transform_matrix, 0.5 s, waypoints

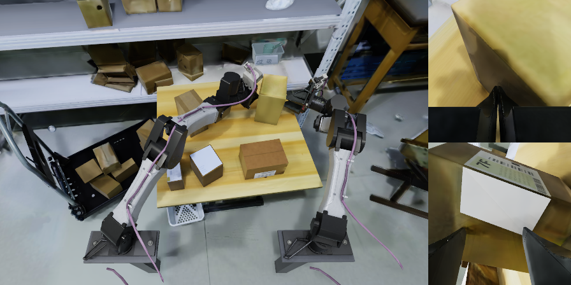R 540 -283 89, 45 89 9, 32 -7 -94, 62. L 546 -158 107, 57 -79 -23, -81 -58 -1, 0. Camera -169 15 849, 55 0 -84, 0 -100 0
right matrix: 0.831 0.324 0.452 0.540 -0.456 -0.069 0.887 -0.283 0.318 -0.944 0.091 0.089; gripper: 0.062
left matrix: 0.130 -0.813 0.568 0.546 -0.195 -0.582 -0.789 -0.158 0.972 -0.009 -0.234 0.107; gripper: 0.000

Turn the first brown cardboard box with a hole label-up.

right matrix: 0.794 0.290 0.535 0.531 -0.527 -0.112 0.843 -0.322 0.304 -0.950 0.064 0.166; gripper: 0.061
left matrix: 0.221 -0.811 0.541 0.539 -0.164 -0.578 -0.799 -0.094 0.961 0.088 -0.261 0.159
